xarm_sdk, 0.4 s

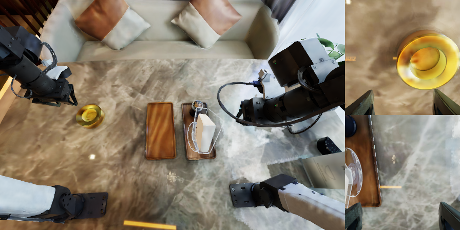R 211 -249 175, 22 5 -98, -6 -100 -7, 74. L 325 358 115, 1 0 -100, 0 -100 0, 56. Camera 53 5 544, 44 -5 -90, -5 -100 3
right.set_servo_cartesian([211.0, -249.3, 175.1, -176.1, -12.2, -4.4])
right.set_gripper_position(640)
left.set_servo_cartesian([325.3, 357.8, 115.4, 179.9, -0.5, -0.1])
left.set_gripper_position(489)

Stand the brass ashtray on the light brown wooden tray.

right.set_servo_cartesian([226.2, -263.7, 161.3, -178.7, -17.6, -0.7])
right.set_gripper_position(650)
left.set_servo_cartesian([321.7, 357.6, 113.1, 179.8, 0.8, -0.1])
left.set_gripper_position(481)
